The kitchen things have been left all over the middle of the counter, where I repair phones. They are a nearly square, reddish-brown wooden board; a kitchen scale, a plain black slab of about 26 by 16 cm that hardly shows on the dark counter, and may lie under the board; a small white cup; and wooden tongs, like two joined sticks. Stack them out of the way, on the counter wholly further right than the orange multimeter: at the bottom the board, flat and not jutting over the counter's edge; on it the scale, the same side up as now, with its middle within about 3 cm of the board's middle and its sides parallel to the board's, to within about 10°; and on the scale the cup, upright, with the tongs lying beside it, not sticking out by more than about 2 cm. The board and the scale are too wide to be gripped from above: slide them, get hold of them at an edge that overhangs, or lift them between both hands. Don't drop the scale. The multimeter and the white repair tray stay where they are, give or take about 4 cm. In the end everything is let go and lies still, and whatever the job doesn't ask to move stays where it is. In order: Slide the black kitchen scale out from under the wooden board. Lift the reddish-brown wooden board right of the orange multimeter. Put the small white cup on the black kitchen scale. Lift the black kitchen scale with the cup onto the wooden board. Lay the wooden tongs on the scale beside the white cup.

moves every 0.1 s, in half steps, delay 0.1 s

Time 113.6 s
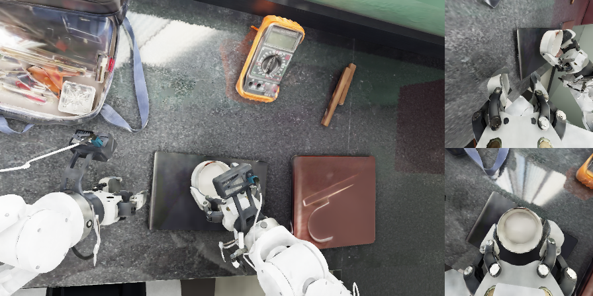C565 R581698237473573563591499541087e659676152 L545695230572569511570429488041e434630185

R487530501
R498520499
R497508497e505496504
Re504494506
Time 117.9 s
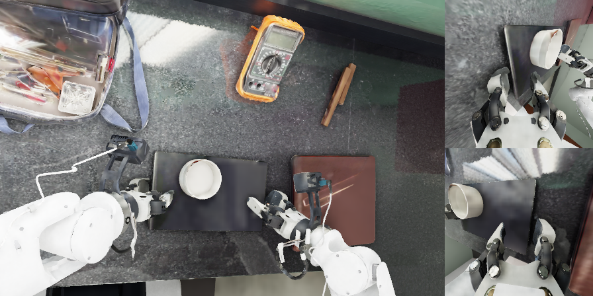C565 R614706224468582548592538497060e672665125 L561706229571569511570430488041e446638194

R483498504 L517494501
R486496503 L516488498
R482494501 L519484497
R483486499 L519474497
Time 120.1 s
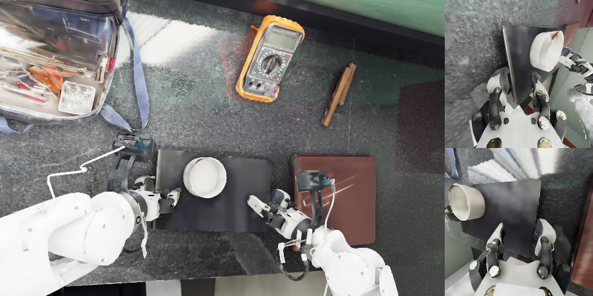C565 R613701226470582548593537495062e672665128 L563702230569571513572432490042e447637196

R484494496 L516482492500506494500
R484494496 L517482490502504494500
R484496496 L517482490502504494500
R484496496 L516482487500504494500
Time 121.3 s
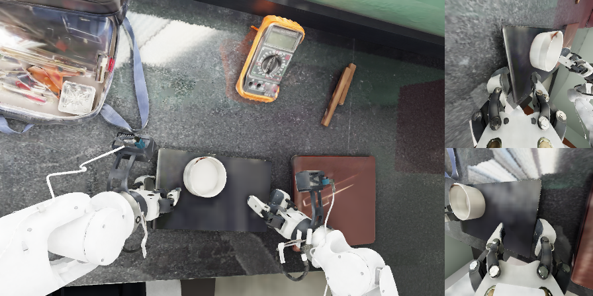C565 R612700226470582548593537495062e672665128 L562702230569571513572432489042e447637196

R487496495 L518484488500504494500
R486494497 L516484487500506494500
R486494497 L515482489500506496500
R486494497 L517484490500504496500
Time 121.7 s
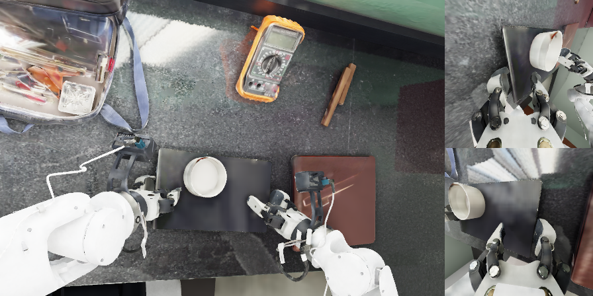C565 R612701225470582548593537495062e672665128 L563701230569571513572431489042e447637196

R486494497 L517484490500504494500
R486494498 L517484490500504494500
R486494498 L517484490500504494500
R486494497 L516484487500504494500
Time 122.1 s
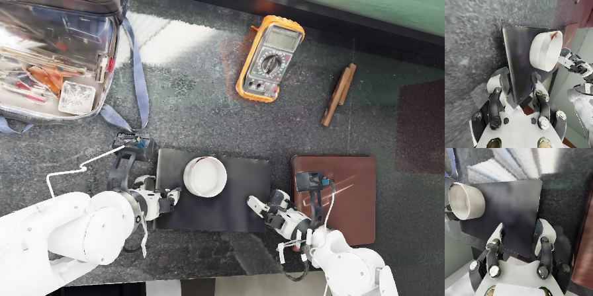C565 R612701226470582548593537495062e672665128 L563701230569571513572431490042e447637196

R486496497 L516484487500506494500
R486496497 L518482488500506496500
R486494497 L518484488500504496500
R486494497 L517484490502504494500
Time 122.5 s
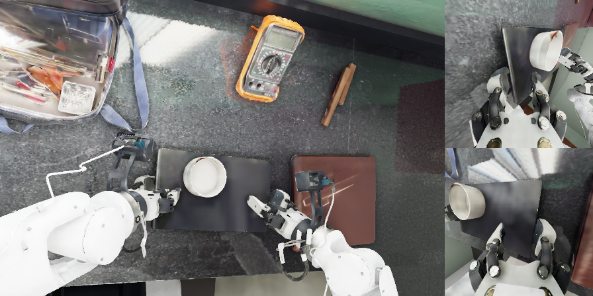C565 R612701226470582548593537495062e672665128 L562701230569571512572431490042e447637196

R486496497 L518484488502506494500
R486496497 L516484487500506494500
R486496497 L516484487500506496500
R486496497 L516484487500504496500
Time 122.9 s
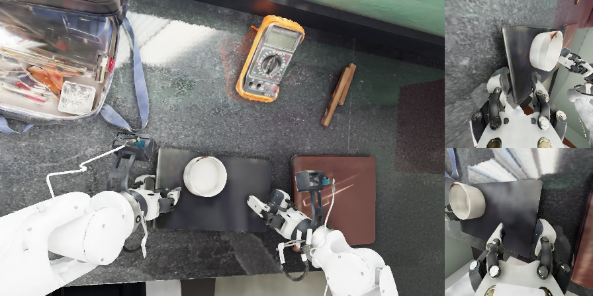C565 R612700226470582548593537495062e672665128 L563701230569571513572431489042e447637196

R486496497 L516484487500504494500
R486494497 L518484488500504494500
R486494497 L516484487500506494500
R486494497 L516484487500506496500
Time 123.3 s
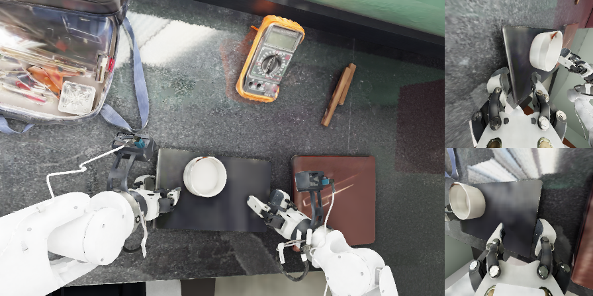C565 R612701226469582548593537495062e672665128 L562701230569571513572431490042e447637196

R486494497 L518484488500504496500
R486494497 L518484488500504494500
R486496497 L518484488502506494500
R486496497 L518482488500506494500
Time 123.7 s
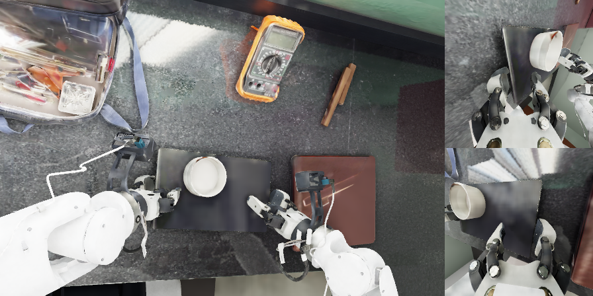C565 R612701226469582548593537495062e672665128 L563702230569571513572431490042e447637196

R486494497 L516484487500506496500
R486494497 L516484487500504496500
R486496497 L518484488500504494500
R486496497 L518484488500504494500
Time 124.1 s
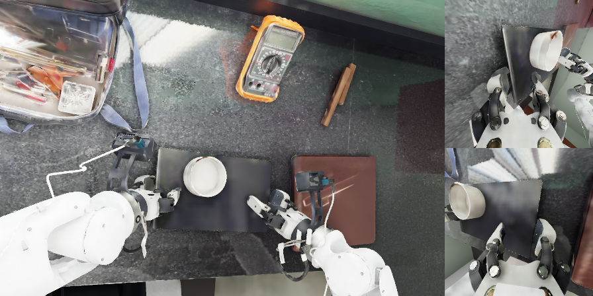C565 R612701226469582548593537495062e672665128 L563701230569571513572431490042e447637196

R493486495 L522474488500506494500
R500478494 L529466486500506494500
R528474494 L554462483502504496500
R551476493501494503500 L577464480
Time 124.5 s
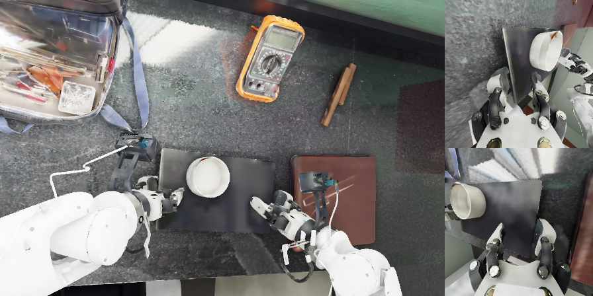C565 R614698225469582548592538496062e673664127 L565700230569571513572431490042e449637197

R573488491 L599468476501504492500
R583496488500496500500 L609476476501502492500
R588500486 L614482471500502494500
R587500488498498504500 L614482471500502496500
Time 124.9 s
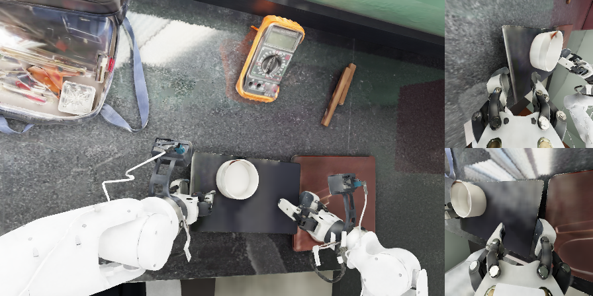C565 R631696224468582548593537499062e674660120 L581698228569571515572432491042e461641203

R586500490e505480476 L613482473500502496500
R585498492501496503500e511474483 L612482475500502494500
R585498492 L613482473499502493500
R586498490499496502500 L613482473499502493500
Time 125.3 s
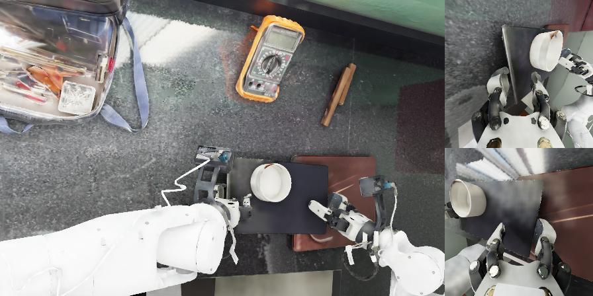C565 R653697221467582546593537501062e675657115 L603698225568571516573432492042e482646207

R585496494 L612480475499500493500
R586494496e520462504 L610482474499500493500
R586492496501496503500e523452507 L611482472500500494500e599490495
R585494494 L611482472e601482490
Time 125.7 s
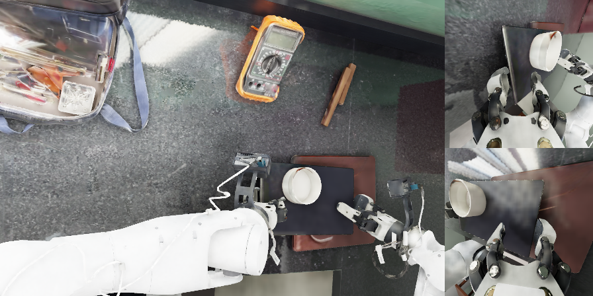C565 R673696219466582545593537503062e677653116 L623698222568571518573431494042e501648207

R576496494501496503500 L601480474
R565494499 L592482477500502496500
R551494502e518456518 L576484477
R539494501e517454516 L565484479499502493500
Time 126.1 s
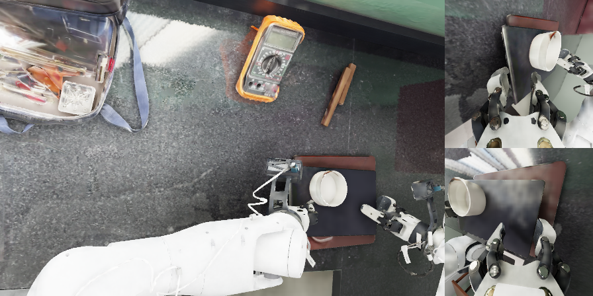C565 R689697217465582545593537504062e680646119 L639698220568571519573432494042e517646204

R530500501499496502500 L554488479499502493500
R523506503 L550492479e541484484
R509512504 L534500481e528488490
R495516507 L521504487
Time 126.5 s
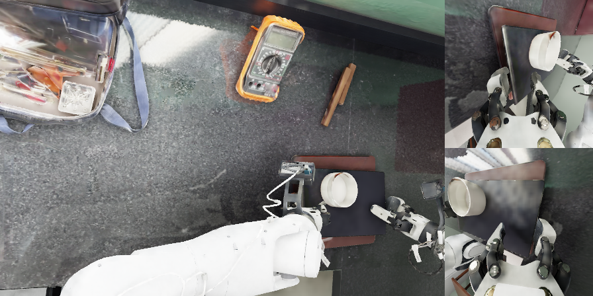C565 R695698217465583543593537504062e682641121 L645699219568571519572431495042e523645201

R488512508 L514504486
R489510506 L515502485
R489504506 L515494485
R490500504 L515490485
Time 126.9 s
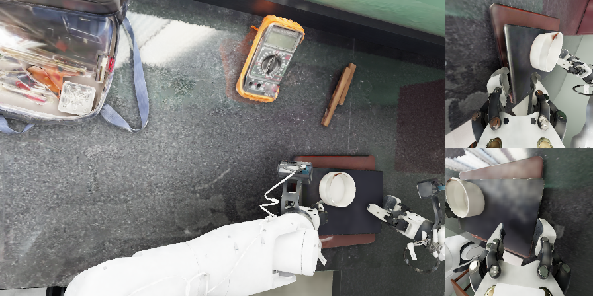C565 R695701217465583544593538504062e682640122 L646702219568571519573431495042e525645200

R491496507 L515486485
R489496506 L515486485
R490496504 L514486486
R490496504 L514486486
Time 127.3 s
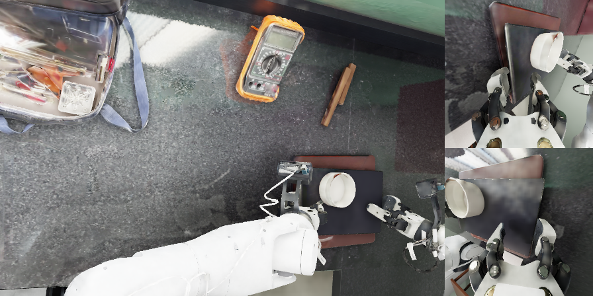C565 R695702217465583544593538504062e682640122 L646702219568571519572431495042e524645200

R490496504 L514486486
R489496506 L512486486
R494496504 L509490489
R497498501 L503496493
R504498500 L497500497
R509500499 L492502499
R515498500 L485502500
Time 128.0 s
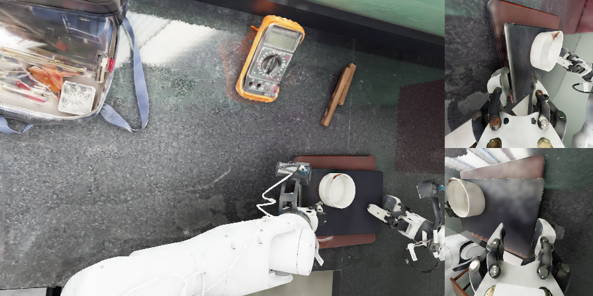C565 R696702216463582544592538506060e682639123 L645703218570569518571430494041e523646201

R518494503 L482500501
R514470512 L482484501
R512448518 L481470503
R502446548502506494500 L464446505
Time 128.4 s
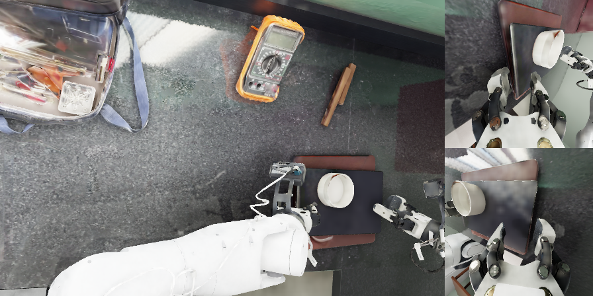C565 R698698217463582544592539505060e683636125 L642702218570569517571430494041e519646203

R495454571502512490500 L445430508502498501500
R475480593502516486500 L413442512504500502509
R463504610501522481500 L390460509506502502509e391470533
R455520611498522480505 L367474515507500505514e374464528
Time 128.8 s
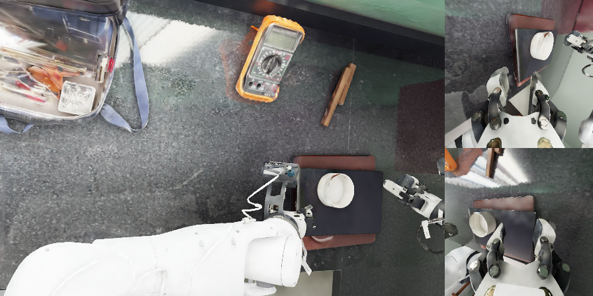C565 R697691235475583550595532494060e684627133 L628692219569570518572431494046e505643208

R455522609496522479505 L357474513508500506510
R455522609496522477505 L352476513507500505514
R455522611498522478500 L354476509507500505510
R454520613498522480500 L353476511508500506514e365434475
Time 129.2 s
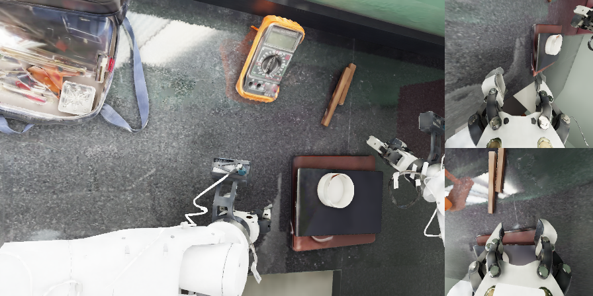C565 R687694262501585553595516473066e678613156 L594687222565572522575435491065e474634209

R457520616498524480500 L353476511508500507510e369424461
R460516609499522480505 L351474515508500507514
R461516601501518481505 L354474514507500505510
R472512573501514487500 L372480512507498505511
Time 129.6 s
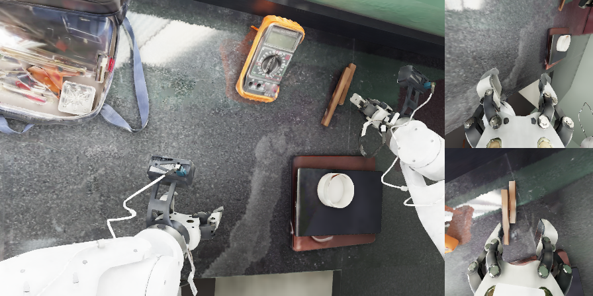C565 R681697282520584550591504458069e668612176 L568683224562574525578438488079e452624201

R480508550499508491500 L390482511505498504507
R495504524500506496500 L424486506503500503506
R494502508 L448488507
L477492499
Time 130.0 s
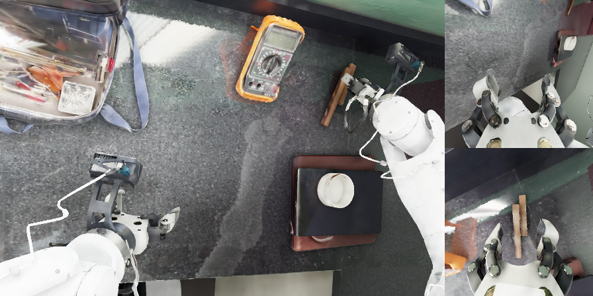C565 R678699291527583549588500453071e659615186 L547680226560576527580441487090e436618187

L493496501
hold
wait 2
R501514503
R502530505
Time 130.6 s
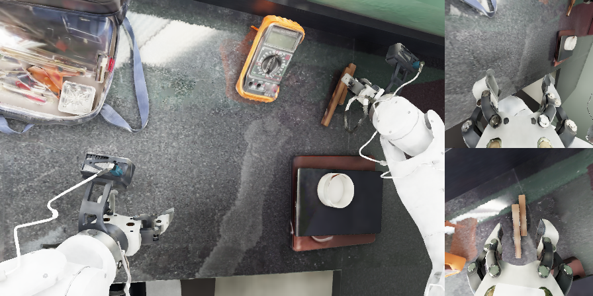C565 R678699291527583549588500452071e659617187 L546680226560575527580441487090e434618185

R501546503500500500492
R501552503500500500492
R499538502498500499482
R500520500498500499486
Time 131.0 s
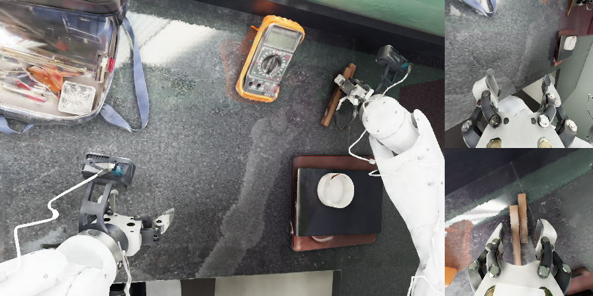C565 R678707292527583549588500452061e657621188 L546680226560575527580441487090e434618185

R499506502500500500471
R500504500500500500477
R497500501500498500487
hold
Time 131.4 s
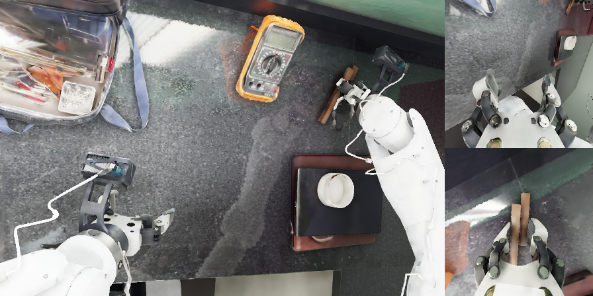C565 R679709292527583549588499452033e656622189 L546680226560575527580441487090e434618185

hold
hold
R498502499500500500476
hold
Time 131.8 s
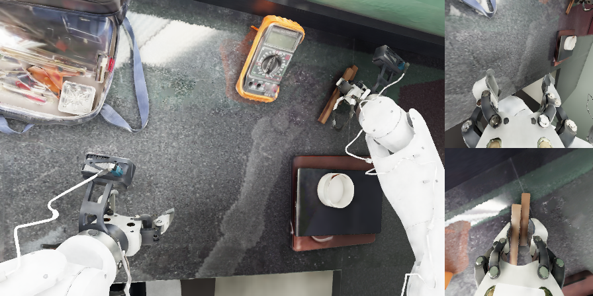C565 R678709292527583549588499452032e657622189 L546680226560575527580441487090e434618185

hold
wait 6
R500478500
R500456500
R508414490
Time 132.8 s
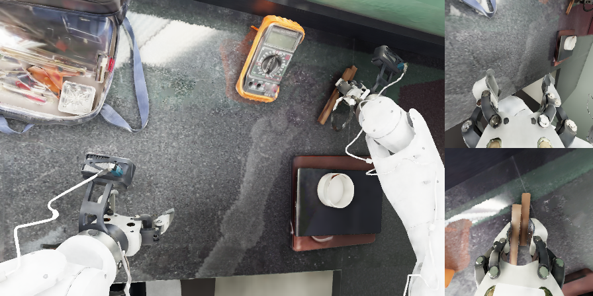C565 R677705292527583549588499453029e659618187 L546680226560575527580441487090e434618185

R512386477503502499480
R518410434503504499480
R522450394502506501480
R524486372501508503490
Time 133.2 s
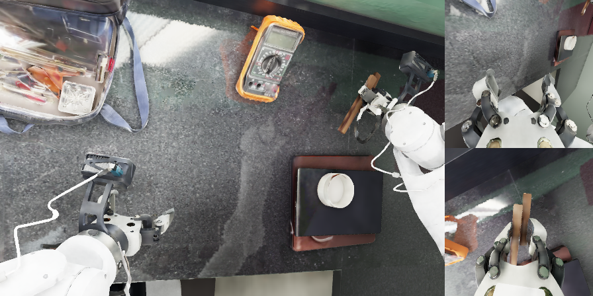C565 R680690281529583548587498451029e666609177 L546680226560575527580441487090e434618185

R521490375502506501490
R519494374502506501490
R518494376503506503490
R517496375503506503490
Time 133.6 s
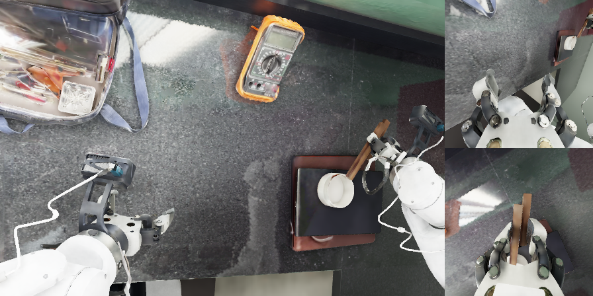C565 R685690254531583546585498447029e679611152 L546680226560575527580441487090e434618185

R515494379503508503490
R504500400504506506490e482724374
R511500399507510505490e458694386
R517530416505512504490e457636411
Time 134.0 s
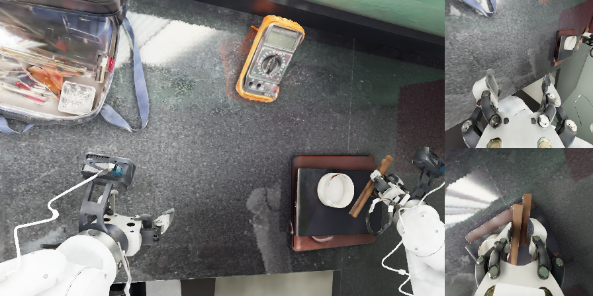C565 R687690234532583546584497446029e683635128 L546680226560575527580441487090e434618185

R515558448502510505490e467570448
R503554482
R502538494
R503520497
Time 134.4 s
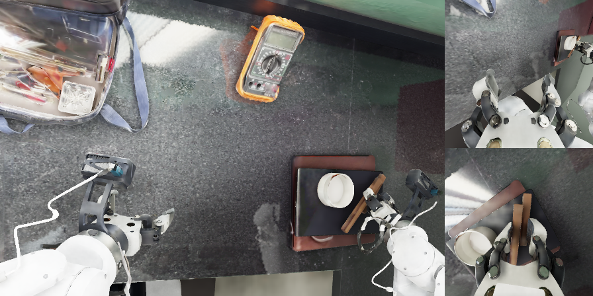C565 R689698225532583546582500443029e678651117 L546680226560575527580441487090e434618185

R504508500
R504502500
R504502500
R504502500
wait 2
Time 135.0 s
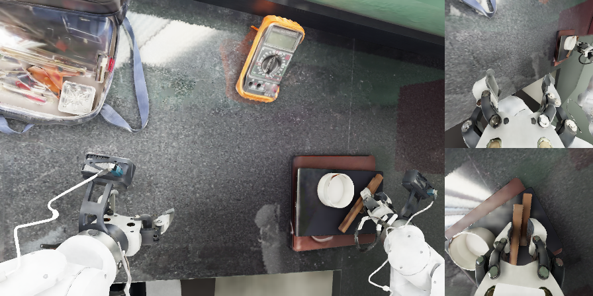C565 R689700225532583546582500442029e677652117 L546680226560575527580441487090e434618185

hold
hold
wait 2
R500500500498500499514
hold
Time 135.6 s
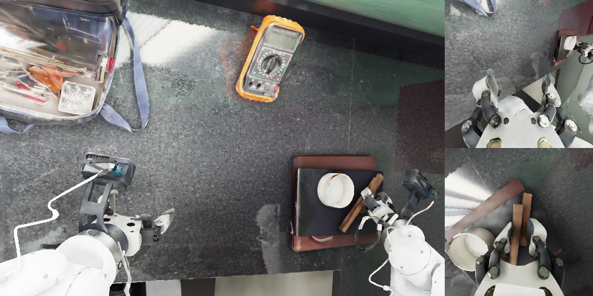C565 R690700225532583546582500442030e677652117 L546680226560575527580441487090e434618185

hold
R500498500500500500491
R499498502501500498489
R499498502501500498493
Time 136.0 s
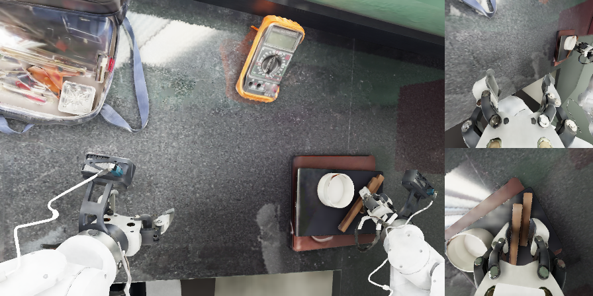C565 R690700225533583545582499442036e677652117 L546680226560575527580441487090e434618185

hold
hold
hold
R500494500500500500512
R500490500500500500512
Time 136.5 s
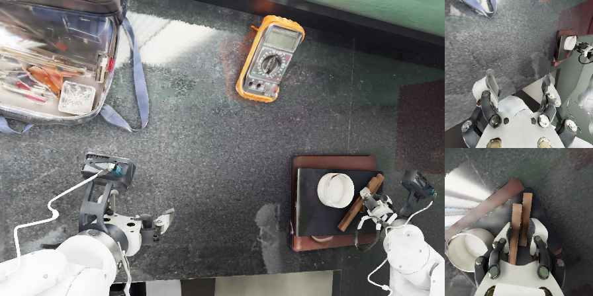C565 R689700225533583545582499442037e678651117 L546680226560575527580441487090e434618185

R500460500500500500513
R498432499500500500507
R492410494503488499517
R481404484502474501515
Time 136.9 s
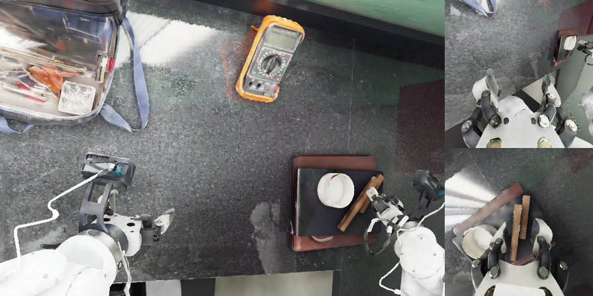C565 R689690224532583545583499444052e678650117 L546680226560575527580441487090e434618185

R475410472502466501523
R470414468502462501516
R476438475502472501515e496490477
R487456484504484500508e501480481
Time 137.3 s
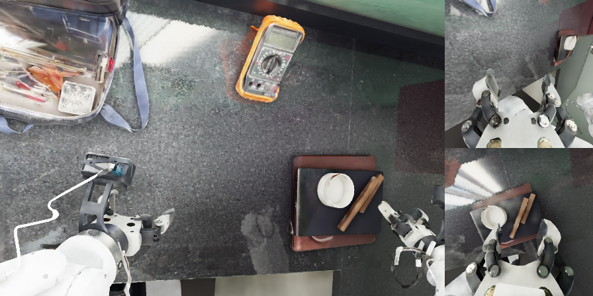C565 R682671218518583553595500468080e677650113 L546680226560575527580441487090e434618185

R494482489500492500500
R498496495
hold
hold
